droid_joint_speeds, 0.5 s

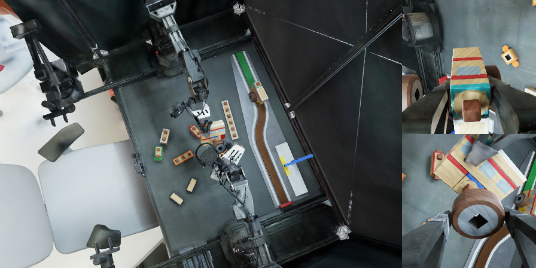R joints -5 -22 22 3 45 -43, 25 -75 282, 3 70 -72, 79 43 45, 51. L joints 4 -9 19 -19 35 108, -1 5 248, -14 -72 -68, 1 68 -73, 31. Camera -107 -197 1349, 8 18 -98, 93 -37 1

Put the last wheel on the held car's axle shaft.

[0.00, -0.01, 0.01, -0.02, -0.01, 0.01, 0.83, 0.00, 0.00, 0.00, 0.00, 0.00, 0.00, 1.00]
